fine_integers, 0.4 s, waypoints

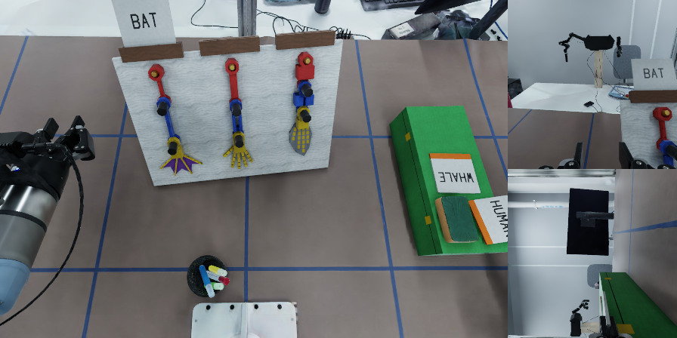R 272 -680 111, 99 12 0, 0 -1 -100, 5. L 462 326 331, 92 10 -37, 11 -99 0, 44. Camera 199 -14 797, 34 -2 -94, -1 -100 2
27198,-67997,11133,-12716,11156,-11196,466,46194,32621,33131,-25437,-1405,-17306,4366

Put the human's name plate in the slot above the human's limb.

28885,-67934,14479,-12824,10538,-11903,22,46187,32618,33147,-25438,-1402,-17331,4388
